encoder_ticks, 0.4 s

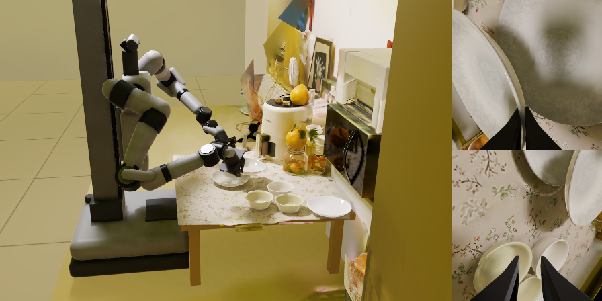R joints 26 39 24 -141 -34 -39 -77, 383 -167 125, 40 44 -80, 54 60 60, 20. L joints -39 61 -71 -120 -42 4 -25, 397 58 89, 40 -50 -77, -50 58 -64, 3. Camera 104 -1805 825, 13 93 -34, 99 -14 0
2348,2486,2319,440,1659,1606,1171,20,1603,2743,1238,687,1575,2098,1760,3

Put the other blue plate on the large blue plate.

2348,2486,2319,440,1659,1606,1171,21,1605,2847,1164,630,1498,2064,1838,0
